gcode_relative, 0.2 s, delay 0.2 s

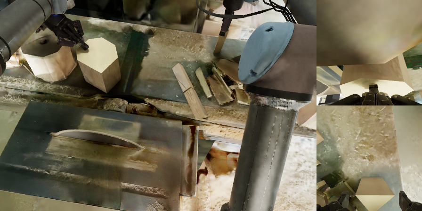R 810 -390 106, 0 0 -100, 92 -40 0, 86. L 716 184 123, -36 -67 -64, 88 -48 0, 1. Camera 77 -4 760, 49 -9 -87, -10 -99 5

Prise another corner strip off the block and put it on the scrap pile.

T1 G91 G1 X0.0 Y0.0 Z4.9 A0.0 B0.0 C0.0 S85.6
T2 G91 G1 X0.0 Y0.0 Z0.0 A0.0 B0.0 C0.0 S0.0
